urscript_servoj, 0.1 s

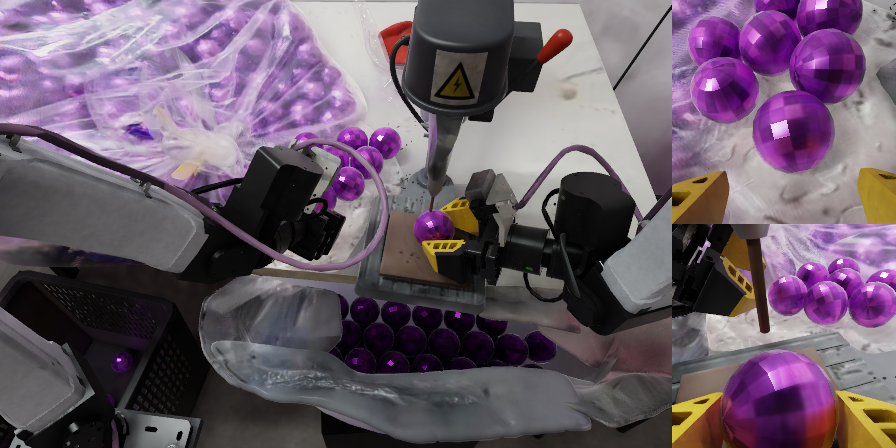R joints 21 112 24 68 -47 -13, 295 -64 59, 33 92 -23, 94 -34 -2, 53. L joints -41 91 33 15 -25 -4, 324 121 54, 78 -12 -62, -32 -92 -23, 66. Camera -77 1 550, 60 12 -79, 12 -99 -5
servoj([0.3744, 1.9472, 0.4251, 1.1872, -0.8238, -0.2337]) # right
rq_move(112) # right
servoj([-0.7104, 1.5803, 0.5737, 0.2646, -0.4318, -0.0734]) # left
rq_move(76) # left

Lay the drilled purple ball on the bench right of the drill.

servoj([0.2439, 1.7585, 0.3562, 0.8980, -0.9400, -0.3642]) # right
rq_move(123) # right
servoj([-0.6776, 1.6777, 0.6108, 0.3534, -0.3986, -0.0491]) # left
rq_move(77) # left
